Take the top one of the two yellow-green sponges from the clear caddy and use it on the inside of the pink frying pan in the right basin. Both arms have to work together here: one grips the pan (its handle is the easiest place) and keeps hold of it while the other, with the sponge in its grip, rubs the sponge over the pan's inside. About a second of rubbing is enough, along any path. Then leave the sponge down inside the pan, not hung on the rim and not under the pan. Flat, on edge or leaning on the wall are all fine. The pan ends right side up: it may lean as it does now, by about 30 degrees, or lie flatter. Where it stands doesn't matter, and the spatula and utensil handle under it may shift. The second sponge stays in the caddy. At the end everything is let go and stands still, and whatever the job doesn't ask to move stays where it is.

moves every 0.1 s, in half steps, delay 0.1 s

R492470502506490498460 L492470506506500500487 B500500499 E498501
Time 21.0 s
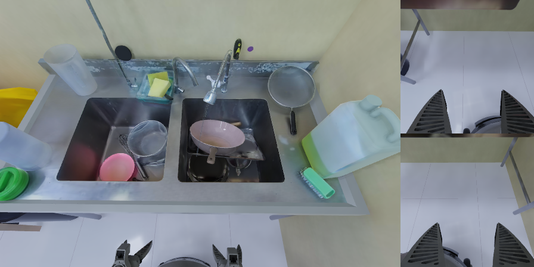C561 R536773238502587549600498500119e526667120 L425772241501585552600498501119e412667121 E500533

R482440504512482498460 L482442512512500500486
R474406500520470496460 L470410514520498502494
R470386496524462494481 L464388514524498502500
R468374498526458492490 L462376518528500500500
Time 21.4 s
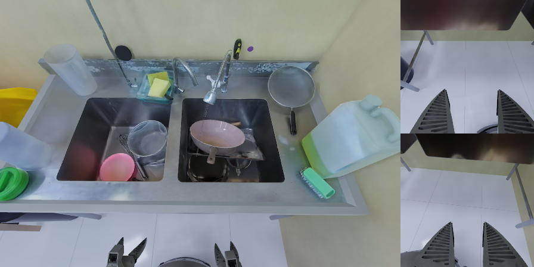C561 R529755240492579560598495519055e535665110 L420754245500578563600500501105e410666113 E500533

R466372500528458492500 L462374520528500502500
R464374500528458492500 L464374518528500502500
R464378496526458492500 L466372518528500500500
R462384496526458492500 L462374516526500500500
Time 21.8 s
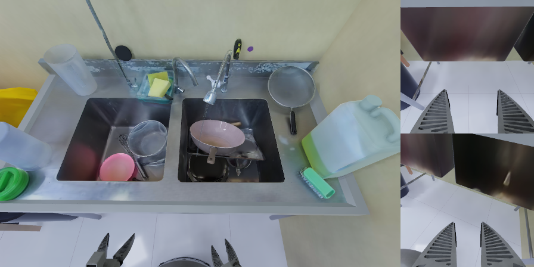C561 R522728241476567570588485544055e551660100 L412728249499564577600500501105e407662102 E500533

R458392492526458490500 L462374516526500500500
R454404488524456490500 L460372514524500500500
R452412484522456490500 L460372512524500500500
R452418482522456488500 L460372514524500500500
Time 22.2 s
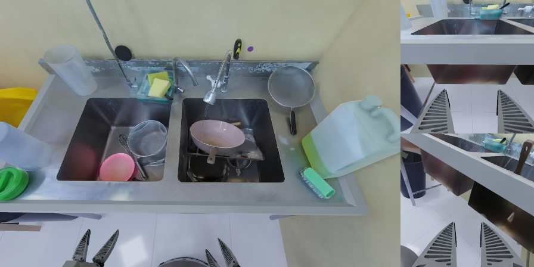C561 R513707240458556572571470564055e566654097 L403702252498549587600501502105e405659095 E500533

R448422479522454488500 L460372514522500500500
R448426477522454488500 L456376528520502500500
R448426477524456488500 L454384540518502498500
R448426477522456488500 L449400566514502496500
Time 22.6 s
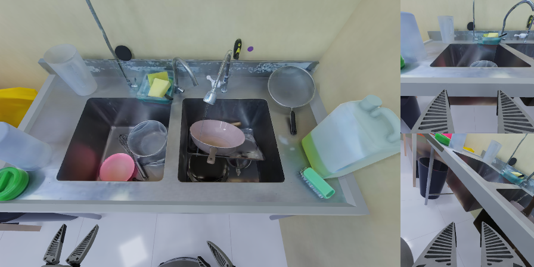C561 R502690237441549564545454576055e577648101 L393677257498536593600500502105e401658098 E500533

R450426478522456488500 L445416587510504496500
R448420483524456488500 L443430605506506496500
R448420483524456490500 L441436611504506494500
R456426488522460490500 L443442605504504494500
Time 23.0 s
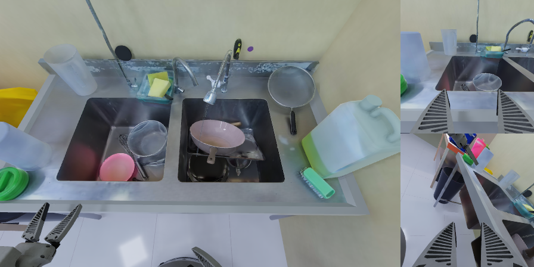C561 R492675232426545551517439578055e585645110 L382664276503533594600496498105e392660117 E500533

R462432490520462490500 L447446597504504496500
R470444494516472492500 L459458576
R478458498512480494500 L469466556502502498500
R486478496506488498500 L490482528
